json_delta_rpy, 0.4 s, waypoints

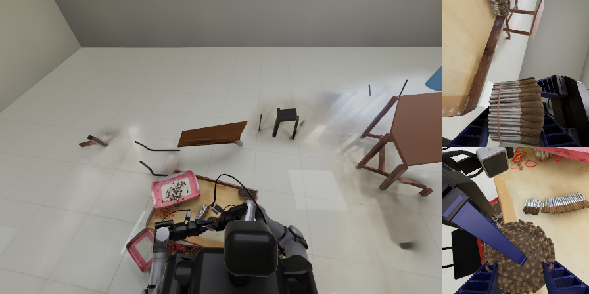R 275 120 210, 7 69 -72, 84 -43 -33, 47. L 273 125 201, 35 -89 -28, 24 -20 95, 50. Camera -45 49 1302, 63 3 -77, 3 -100 -1

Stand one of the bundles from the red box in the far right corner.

{"right": {"position": {"x": 6.7, "y": -3.3, "z": -1.7}, "rotation": {"roll": -0.3, "pitch": -0.5, "yaw": -0.6}, "grip": 0.03}, "left": {"position": {"x": -4.2, "y": 8.8, "z": 2.3}, "grip": 0.87}}
